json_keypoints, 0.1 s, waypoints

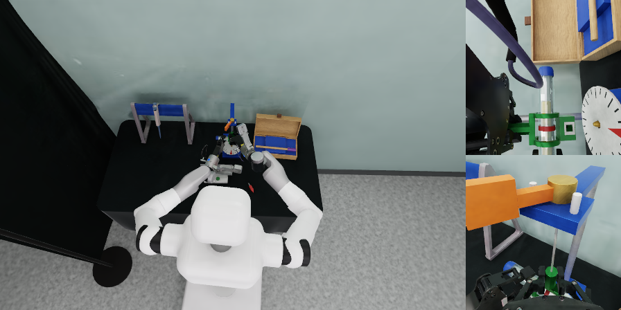R 613 15 198, 79 53 -31, 56 -83 0, 16. L 608 60 151, 96 -27 -10, -10 -1 -99, 24. Camera -157 -39 1333, 49 3 -87, 8 -100 1
{"right": {"points": [518.5, -48.8, 234.8, 603.0, 30.1, 198.1, 623.1, 0.5, 198.1]}, "left": {"points": [493.4, 92.4, 163.1, 606.0, 59.7, 129.5, 610.6, 60.1, 173.1]}}

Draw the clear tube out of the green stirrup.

{"right": {"points": [518.1, -47.7, 235.4, 607.6, 23.8, 198.1, 618.6, 7.1, 198.0]}, "left": {"points": [493.2, 96.8, 163.3, 606.7, 63.9, 138.9, 609.4, 64.2, 163.8]}}
